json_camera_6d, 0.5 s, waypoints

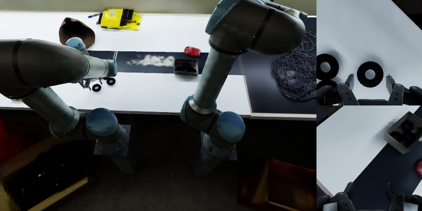R 402 -287 1124, -26 65 72, -62 -68 40, 63. L -357 -114 1169, 2 49 87, -78 55 -29, 64. Camera 976, -2 -49 -87
{"right": {"position": [0.402, -0.287, 1.124], "rotation": [-0.745, 0.340, -0.574, -0.616, -0.680, 0.397], "gripper": 0.063}, "left": {"position": [-0.357, -0.114, 1.169], "rotation": [0.622, 0.676, -0.396, -0.783, 0.548, -0.295], "gripper": 0.064}}

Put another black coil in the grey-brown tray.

{"right": {"position": [0.402, -0.287, 1.124], "rotation": [-0.745, 0.340, -0.573, -0.616, -0.680, 0.397], "gripper": 0.063}, "left": {"position": [-0.357, -0.111, 1.173], "rotation": [0.622, 0.675, -0.397, -0.783, 0.548, -0.295], "gripper": 0.021}}
